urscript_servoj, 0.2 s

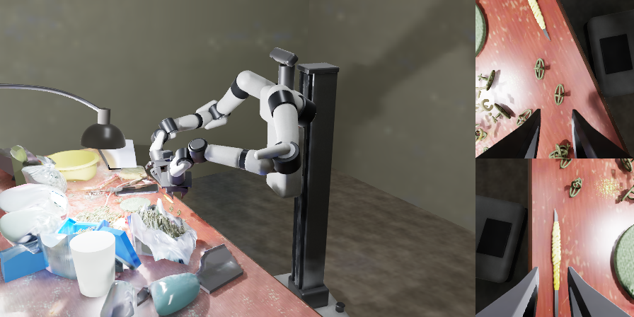R joints -25 46 -30 -113 -2 20 -79, 485 -70 56, -14 59 -80, 98 22 -1, 25. L joints -31 54 -35 -121 -4 27 -78, 476 103 78, -8 -43 -90, -98 20 -1, 28. Torso joints 520. Base. Camera 781 1749 824, -29 -89 -34, -95 31 0
servoj([-0.4377, 0.7982, -0.5241, -1.9687, -0.0407, 0.3519, -1.3806]) # right
rq_move(183) # right
servoj([-0.5451, 0.9440, -0.6048, -2.1036, -0.0762, 0.4764, -1.3612]) # left
rq_move(176) # left
set_torso([0.520])
set_base([0.000, 0.000, 0.0000])

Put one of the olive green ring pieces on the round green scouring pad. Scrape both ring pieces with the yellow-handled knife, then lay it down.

servoj([-0.4201, 0.7754, -0.5296, -1.9475, -0.0649, 0.3391, -1.3636]) # right
rq_move(181) # right
servoj([-0.5164, 0.9137, -0.6130, -2.0596, -0.0990, 0.3814, -1.3654]) # left
rq_move(175) # left
